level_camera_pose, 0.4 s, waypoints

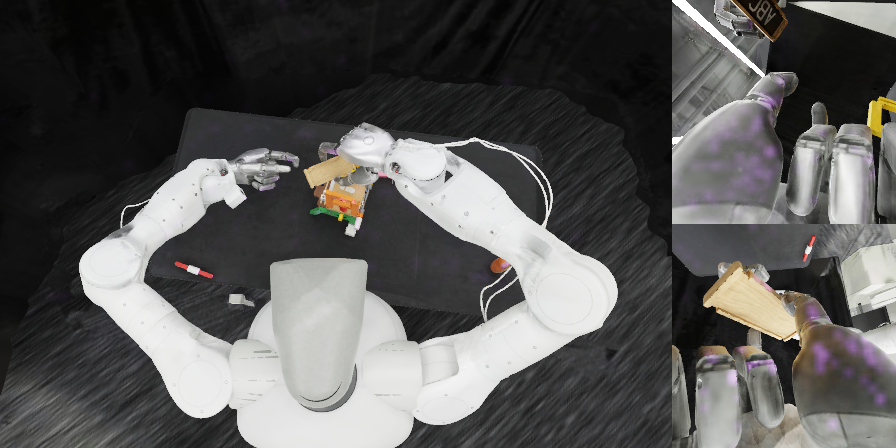R -11 837 386, -46 88 9, 52 35 -78, 40, tips -48 -72 200, -47 -123 201, -24 -78 98, -3 -82 92, 18 -87 80. L -121 955 445, 92 -24 -31, 38 71 59, 31, tips -45 73 197, -45 112 197, -25 75 101, -5 78 96, 15 80 86. Camera 1288, -1 96 30, 100 1 0
R497709347454588509552535422040t500500500i500500500m500500500r500500500l500500500 L470739361592476469538571559031t500500500i500500500m500500500r500500500l500500500

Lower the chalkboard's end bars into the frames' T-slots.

R497706342462592505562529427000 L470739361592476469538571559032t500501500i500499500
